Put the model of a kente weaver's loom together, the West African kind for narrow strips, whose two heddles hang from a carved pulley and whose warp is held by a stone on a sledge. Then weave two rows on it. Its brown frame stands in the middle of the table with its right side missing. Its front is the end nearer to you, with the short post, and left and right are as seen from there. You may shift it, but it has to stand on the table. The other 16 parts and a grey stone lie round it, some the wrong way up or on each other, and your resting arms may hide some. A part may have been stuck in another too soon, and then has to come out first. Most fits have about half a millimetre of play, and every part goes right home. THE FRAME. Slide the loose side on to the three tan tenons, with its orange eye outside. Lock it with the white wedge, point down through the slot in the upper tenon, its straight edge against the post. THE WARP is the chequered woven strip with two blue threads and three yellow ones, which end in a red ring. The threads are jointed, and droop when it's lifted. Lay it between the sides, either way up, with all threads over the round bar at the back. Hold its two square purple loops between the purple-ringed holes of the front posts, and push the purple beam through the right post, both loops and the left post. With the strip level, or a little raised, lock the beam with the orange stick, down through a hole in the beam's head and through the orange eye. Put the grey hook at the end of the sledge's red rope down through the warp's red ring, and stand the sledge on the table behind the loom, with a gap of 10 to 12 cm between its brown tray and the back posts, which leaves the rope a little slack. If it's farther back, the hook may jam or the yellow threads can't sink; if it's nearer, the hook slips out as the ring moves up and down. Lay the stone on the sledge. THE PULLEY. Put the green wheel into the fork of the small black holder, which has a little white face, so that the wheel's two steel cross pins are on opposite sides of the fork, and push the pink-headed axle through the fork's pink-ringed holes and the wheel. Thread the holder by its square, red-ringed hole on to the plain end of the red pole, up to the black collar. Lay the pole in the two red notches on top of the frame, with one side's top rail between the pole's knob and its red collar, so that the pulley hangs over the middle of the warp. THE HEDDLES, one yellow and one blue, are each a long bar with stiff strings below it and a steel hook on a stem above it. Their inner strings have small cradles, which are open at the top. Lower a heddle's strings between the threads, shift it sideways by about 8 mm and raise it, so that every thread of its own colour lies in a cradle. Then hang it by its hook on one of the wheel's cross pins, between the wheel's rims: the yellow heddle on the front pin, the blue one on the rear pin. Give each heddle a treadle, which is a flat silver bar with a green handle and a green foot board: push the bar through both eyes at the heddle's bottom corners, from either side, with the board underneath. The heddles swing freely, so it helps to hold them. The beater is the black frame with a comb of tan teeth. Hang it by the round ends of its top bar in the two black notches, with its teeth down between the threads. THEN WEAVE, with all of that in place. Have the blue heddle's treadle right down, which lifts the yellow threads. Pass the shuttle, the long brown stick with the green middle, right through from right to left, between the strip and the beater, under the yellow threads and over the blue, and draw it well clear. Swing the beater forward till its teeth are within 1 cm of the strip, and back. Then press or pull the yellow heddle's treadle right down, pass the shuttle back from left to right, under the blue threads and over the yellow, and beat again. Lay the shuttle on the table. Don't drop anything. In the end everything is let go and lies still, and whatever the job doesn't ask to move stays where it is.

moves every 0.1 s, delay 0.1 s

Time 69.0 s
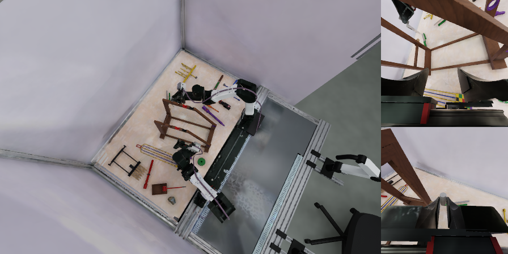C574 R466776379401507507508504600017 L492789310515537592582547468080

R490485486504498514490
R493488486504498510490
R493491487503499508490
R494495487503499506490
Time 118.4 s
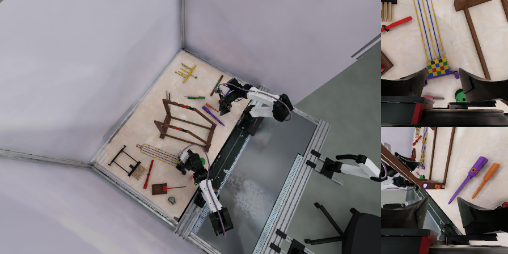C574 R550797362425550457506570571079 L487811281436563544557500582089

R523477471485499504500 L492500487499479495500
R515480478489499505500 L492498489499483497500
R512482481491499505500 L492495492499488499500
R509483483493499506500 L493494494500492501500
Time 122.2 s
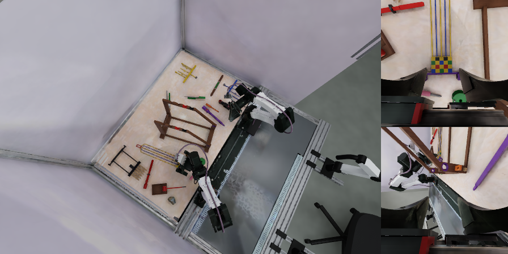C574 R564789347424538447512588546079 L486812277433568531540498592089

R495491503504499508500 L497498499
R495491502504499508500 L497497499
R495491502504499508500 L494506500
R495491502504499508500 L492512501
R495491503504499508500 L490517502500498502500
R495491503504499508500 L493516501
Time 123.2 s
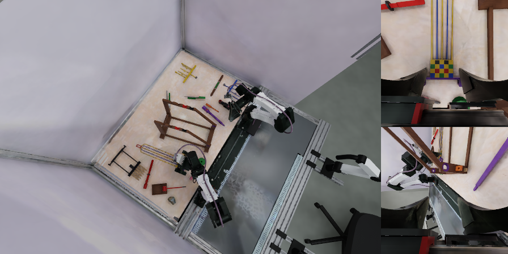C574 R564789347424537447511588546079 L483817278432567529537497593089

R496493503504500506500 L497514499
R496493503504499506500 L497514499
R496493503504499506500 L497512499
R496493503504500506500 L498510499
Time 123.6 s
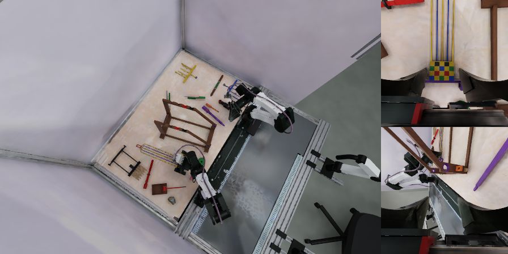C574 R564789347424537447511588545079 L482820278431567528536498593089

R496493503504500506500 L500507499
R496493503504500506500 L502506499
R496493503503499506500 L502507498
R496493503503499506500 L503507497
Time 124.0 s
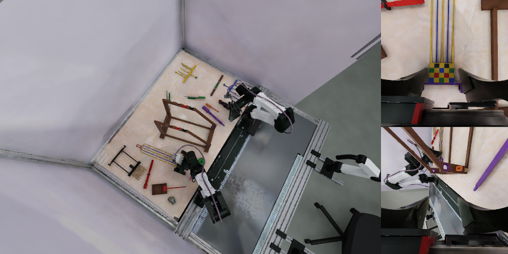C574 R564789347424537447511588546079 L481820279431566529536497593089

R496493503504499506500 L503507497
R496493503504500506500 L503508496
R496493503504500506500 L503508496
R496493503504500506500 L503508496498502499500
R496493503503500505500 L503508496498502499500
R496493503503500505500 L503508496498502499500
R496493503503500505500 L503508496498502499500
R496493503503500505500 L503508496498502499500
R496493503503500505500 L503508496498502499500
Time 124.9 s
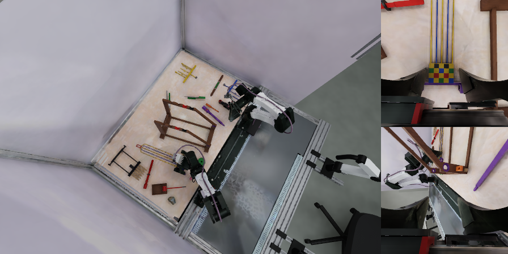C574 R564789347424537447511588546079 L481820279430566529536497593089

R496494503503500505500 L503507497
R497495502502500504500 L502503499
R498496502502500503500 L501502500
R498496502 L501502499
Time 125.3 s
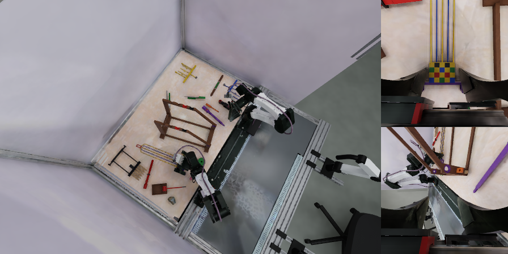C574 R563788347423535447508588548079 L482821278431566529537498593089

R499497502
R499497502 L501502499
R499497502 L501502499
R499497501 L501502499
R499497501 L501502499
R499497501 L501502499
R499497501 L501502499
R499497501 L501502499
R499497501 L501502498
R499497501 L501502498
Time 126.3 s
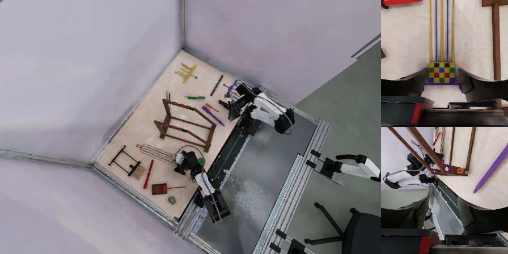C574 R563788347422535448507588548079 L482821279431566530538498593089

R499497502 L501501498
R499498501 L501502498
L501502498
L501502498
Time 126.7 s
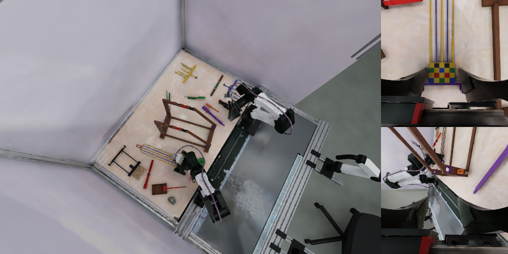C574 R563787348422535448506587548079 L482821279431566530538498592089

L502502498
L502502498
L502502498
L502502498
L502502498
L502502498
L502502498
L501502498
L501501498
L501501498
L501502498
L501501498
L501501498
L501501498
L502502498
L501501498
L501501498
L501501498
L501502498
L501501498
L502501498499500500460
L501501498499500500460
L501501499499500500460
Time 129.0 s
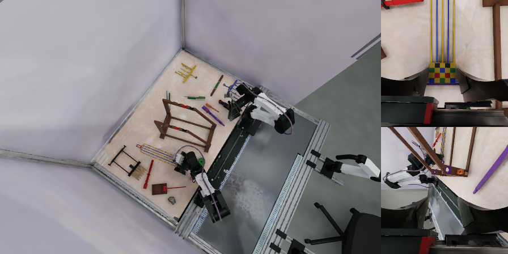C574 R563787348422535448506587549079 L481821278431566529538498593074

L501501499499500499460
L502501500499500499460
L502501500499500499460
L502501500
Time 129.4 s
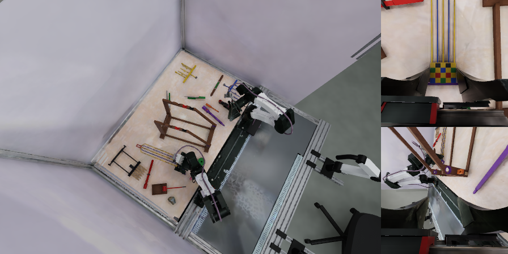C574 R563787348422535448506587549079 L481821278431566529538499593072

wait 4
L501486499500500501490
L501471499501500503490
L501457500502500505490
L497443505505500508490
L493436508506499510490
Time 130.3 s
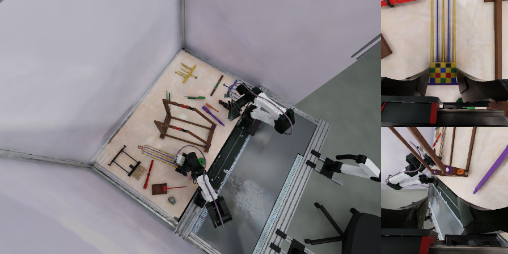C574 R563787348422535448506587549079 L484817276432568528539500592072

L491436506506498511490
L492438504505498511490
L491437504506497512490
L490432505507497514490
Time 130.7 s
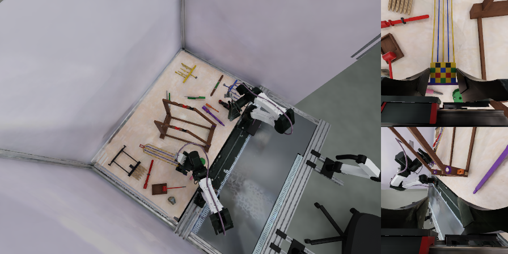C574 R563787348422535448506587549079 L485804277430565531541500591072

L489429506508496514490
L488428505509496514490
L488428504509495514490
L489426506510495514490
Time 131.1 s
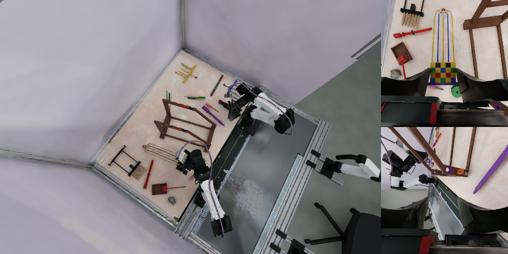C574 R563787348422535448506587549079 L485790277427560532541502591072

L490424508511495514490
L492420517512493513490
L493418524513492512490
L496416535515490510490
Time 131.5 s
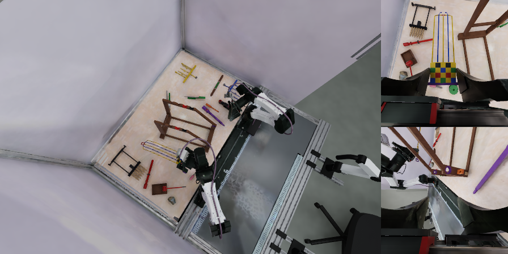C574 R563787348422535448506587549079 L485772280423554535542500591072

L498418541516489509490
L502419544518488508490
L505421545519488508490
L507431539518488508490
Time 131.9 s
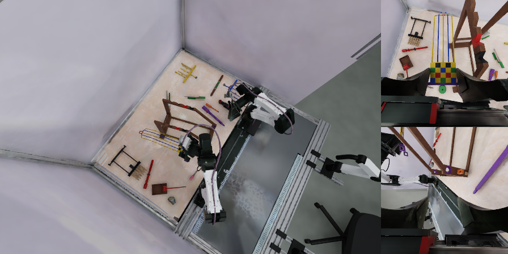C574 R563787348422535448506587549079 L488754296422551536539496592072

L507443534516489508490
L507454529513490508490
L507460525514494506490
L513462533517496505490
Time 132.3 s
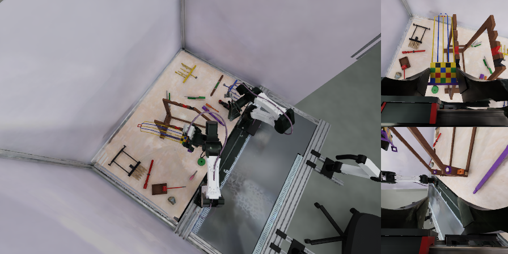C574 R563787348422535448506587549079 L492744305417547530533498594072

L518466540519497503490
L526469549517500502490
L524474544517502501490
L526485542514503501490
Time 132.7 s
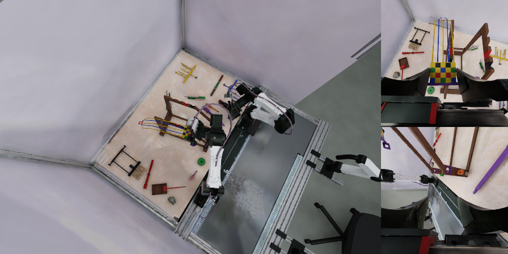C574 R563787348422535448506587549079 L495740314414543528530497595072

L527494539511503501490
L525497540509501502490
L517505533506499504490
L515506527506500504490
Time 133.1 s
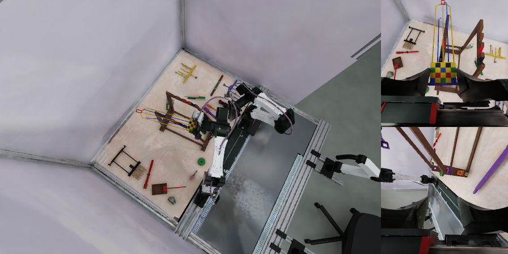C574 R563787348422535448506587549079 L502743323414542529531498595072

L509503518506500504490
L509500518507501503490
L509504518506501503490
L510506519505501503490
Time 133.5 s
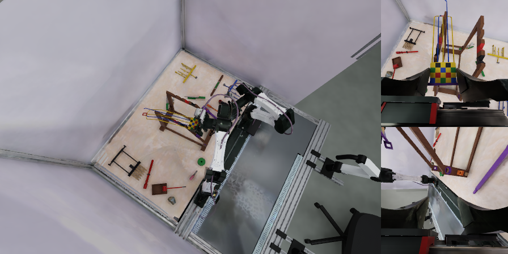C574 R563787348422535448506587549079 L502746325412539527530501596072

L510508519505501502490
L510509519504502501490
L511510519505502500490
L511512521505502499490
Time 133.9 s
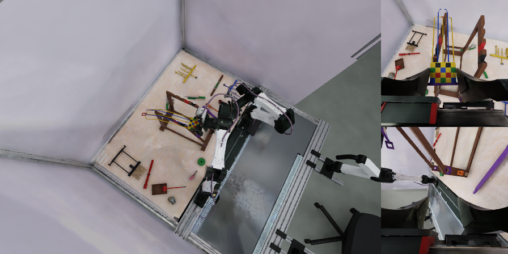C574 R563787348422535448506587549079 L502747326410536525529505596072

L511512520506502498490
L511511520506502497490
L511511520507502496490
L511510520508502496490
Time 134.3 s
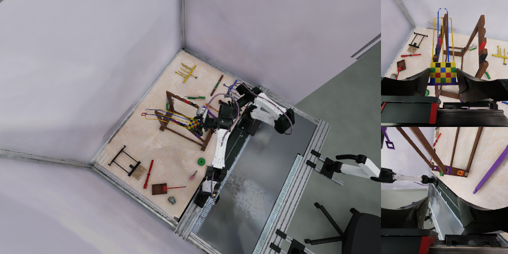C574 R563787348422535448506587549079 L502747326409534525529507595072

L511510521508502496490
L511510521508502495490
L511510521508502495490
L511510521508502495490
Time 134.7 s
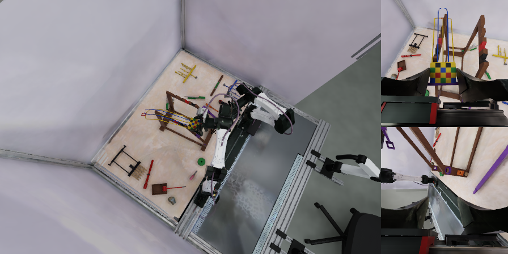C574 R563787348422535448506587549079 L502747326409533525529508595072

L511510520508502495490
L511510520508502495490
L511510521508502495490
L511510521508502495490
L511510521508502495490
L511510520508502495490
L511510521508502495490
L511510521508502495490
L511510520508502495490
L511510521508502495490
L511510521508502495490
L511510521508502495490
L511510520508502495490
L511510520508502495490
L511510521508502495490
L511510521508502495490
L511510521508502494490
L511510521508502494490
L511510521508502495490
L511509520508502495490
L519521518508502495490
L527534516509502495490
L534545513509502495490
L540553511510502492490
L545559510510503486490
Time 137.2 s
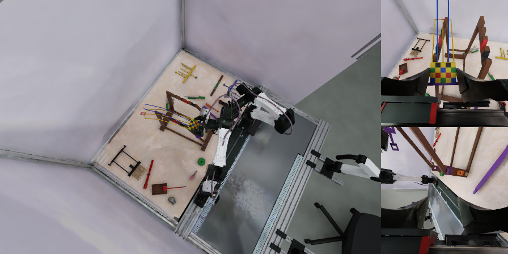C574 R563787348422535448506587549079 L503750326406522525528511595072

L543556510509503481490
L547564509508503477490
L544559511508502474490
L542558512508501474490
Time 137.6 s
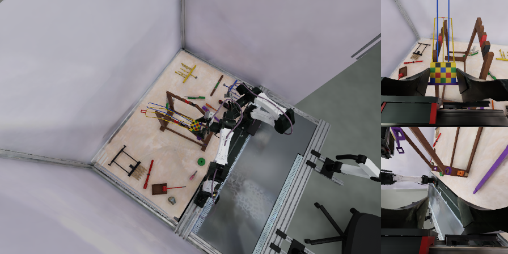C574 R563787348422535448506587549079 L506753324405513527529513595072

L545562512509501472490
L543560513509500473490
L542559513508500473490
L542559514509499473490
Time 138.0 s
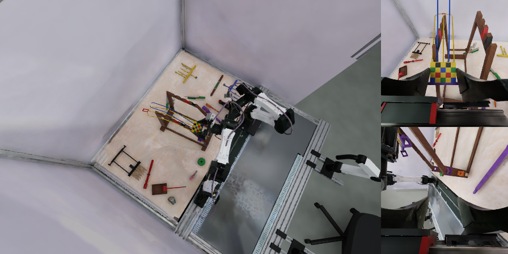C574 R563787348422535448506587549079 L509757323405516529531515594072

L538553515512499476490
L534550515513498478490
L529546517513497481490
L525541519514497483490
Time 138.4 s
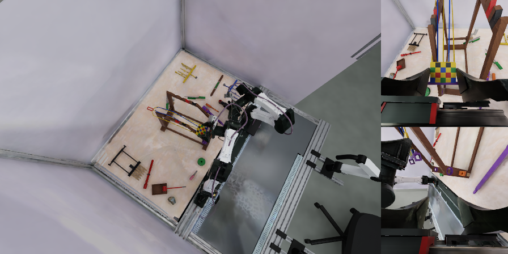C574 R563787348422535448506587549079 L515765321408526529534515593072

L522538520514496484490
L523539520514496484490
L522539520514496484490
L523541520515496483490
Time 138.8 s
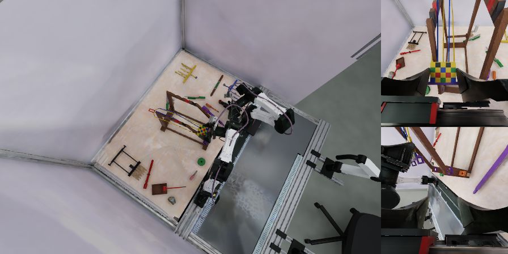C574 R563787348422535448506587549079 L516766321408527529534516593072

L525544519514496483490
L525545519514496482490
L524543519514496482490
L521539520514495483490
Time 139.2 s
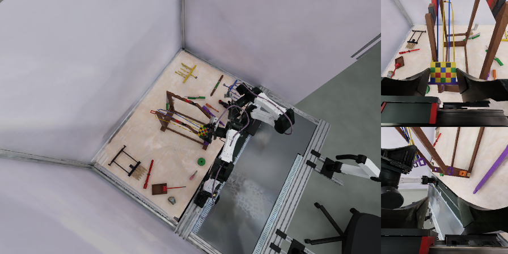C574 R563787348422535448506587549079 L517768320408527530535515593072

L518536521514495484490
L518535522515495484490
L518535522515495484490
L518535522515495484490
L518535522515495484490
L518535522515495484490
L518535522515495484490
L518535522515495484490
L518535522515495484490
L517535522515495484490
L518535522515495484490
L518535522515495484490
L518535522515495484490
L518535522515495484490
L518535522515495484490
L518535522515495484490
L518535522515495484490
L518535522515495484490
L518535522515495484490
L518535522515495484490
L518535522515495484490
L518535522515495484490
L518535522515495484490
L518535522515495484490
L518535522515495484490
L518535522515495484490
L518535522515494481490
L519535523515494479490
L520536524516493477490
L522536525516493475490
L524537526517493472490
L525537527517492470490
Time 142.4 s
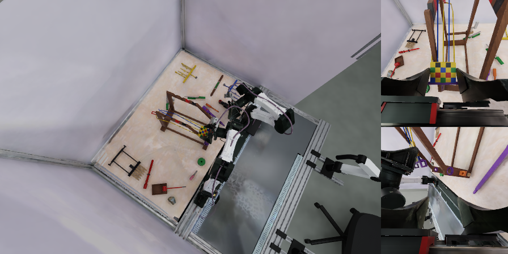C574 R563787348422535448506587549079 L518769320409528530535516592072

L525536528518492469490
L524535530519492469490
L524534531520491469490
L524534532521491468490
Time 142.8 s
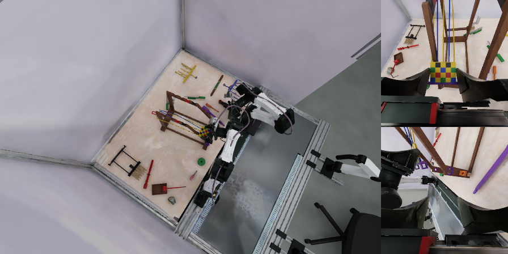C574 R563787348422535448506587549079 L519770320410534528535515593072

L525534533522490467490
L526534534523490466490
L526534535523489465490
L527534536524488464490
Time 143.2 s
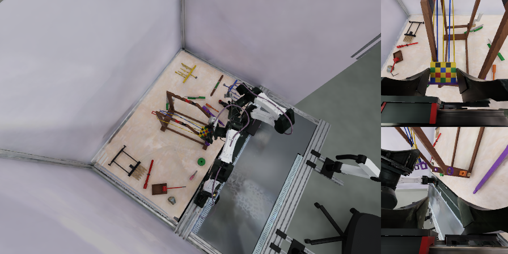C574 R563787348422535448506587549079 L519770320411538527534515593072

L528535537524488463490
L529535537525487462490
L528535537526488464490
L529534537526488465490
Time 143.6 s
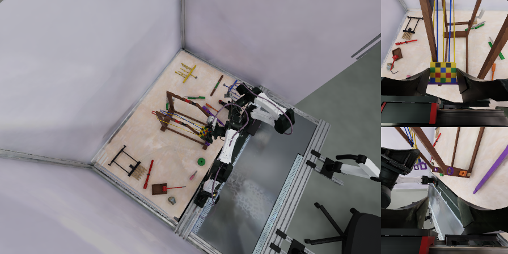C574 R563787348422535448506587549079 L519770320413543525534514593072

L528534538526488467490
L529534538525488468490
L529533538525488469490
L529533538525489469490
